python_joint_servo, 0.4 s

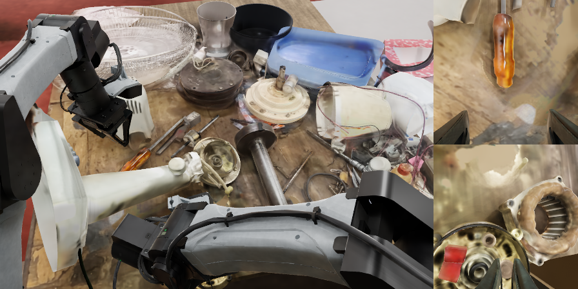R joints 63 86 48 -52 34 54, 190 -63 77, 50 -24 -83, 7 -95 32, 11. L joints -8 128 121 -82 9 25, 432 140 130, 1 -16 -99, -55 -82 12, 60. Camera -99 -53 681, 67 -3 -74, -4 -100 0
right.servo_j([1.106, 1.498, 0.842, -0.901, 0.596, 0.945])
right.gripper.move(0.011)
left.servo_j([-0.147, 2.233, 2.120, -1.423, 0.156, 0.438])
left.gripper.move(0.060)

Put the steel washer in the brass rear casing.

right.servo_j([1.110, 1.580, 0.801, -0.848, 0.600, 0.966])
right.gripper.move(0.000)
